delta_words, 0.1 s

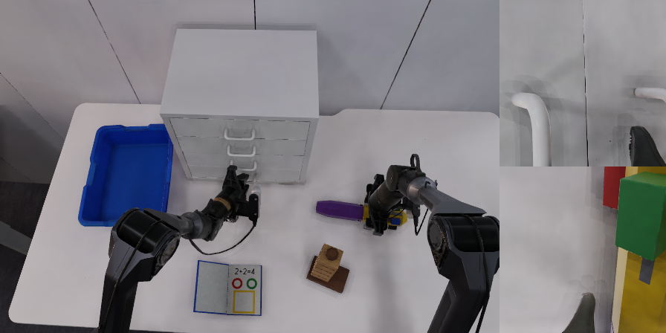R 293 984 359, -11 99 1, -18 -1 -98, 70. L -51 949 446, 39 52 76, -3 83 -55, 25. Camera 1014, -3 89 46, 100 4 0

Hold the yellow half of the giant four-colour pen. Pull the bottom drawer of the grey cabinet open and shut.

R down 2 tipaway 1 open 1 L left 3 down 4 near 1 tipnear 1 tipleft 1 close 1
